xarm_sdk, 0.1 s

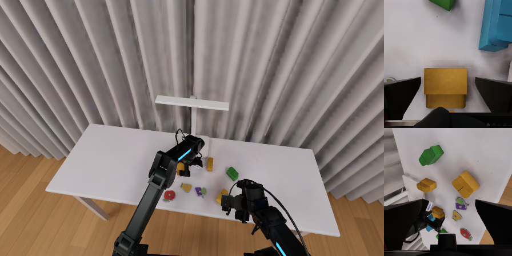R 247 -172 169, 60 20 -78, -80 3 -61, 80. L 439 106 22, -4 34 -94, 99 11 0, 84. Camera -80 12 983, 65 4 -76, 7 -100 1
right.set_servo_cartesian([247.0, -172.3, 169.1, -142.0, 10.1, -84.5])
right.set_gripper_position(807)
left.set_servo_cartesian([439.2, 106.2, 22.2, 179.9, -19.7, 96.3])
left.set_gripper_position(850)

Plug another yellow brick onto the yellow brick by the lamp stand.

right.set_servo_cartesian([247.0, -172.3, 169.0, -142.0, 10.1, -84.5])
right.set_gripper_position(811)
left.set_servo_cartesian([440.1, 105.6, 21.8, 179.6, -19.5, 96.4])
left.set_gripper_position(810)
